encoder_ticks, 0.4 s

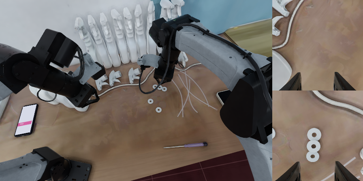R joints 37 140 132 -75 -5 -49, 394 2 73, 4 14 -99, 100 -8 3, 41. L joints -17 68 60 -63 5 13, 233 223 159, 28 -18 -94, -52 -86 1, 40. Camera 42 -1 552, 50 17 -85, 18 -98 -9
2465,3639,3550,1193,1988,1495,41,1857,2821,2729,1327,2106,2200,40

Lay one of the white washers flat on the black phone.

2465,3661,3542,1196,1983,1495,40,1858,2815,2726,1324,2097,2188,39
